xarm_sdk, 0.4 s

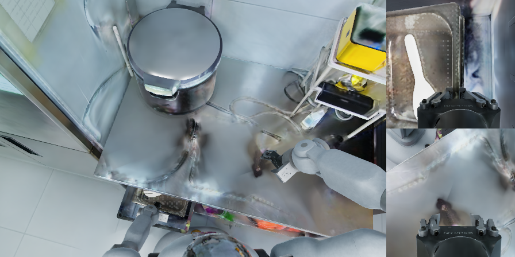R 353 -271 750, 21 17 -96, 74 61 27, 63. L 280 218 122, 26 -8 -96, -92 29 -27, 12. Camera 65 41 1821, 39 -2 -92, -3 -100 1
right.set_servo_cartesian([353.0, -271.0, 750.0, 164.3, -0.1, 129.5])
right.set_gripper_position(523)
left.set_servo_cartesian([280.0, 217.8, 122.5, -164.3, 0.3, -107.2])
left.set_gripper_position(100)

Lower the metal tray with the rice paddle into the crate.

right.set_servo_cartesian([353.1, -270.9, 750.0, 164.3, -0.1, 129.5])
right.set_gripper_position(532)
left.set_servo_cartesian([280.9, 218.6, 122.7, -164.4, 0.3, -107.2])
left.set_gripper_position(364)
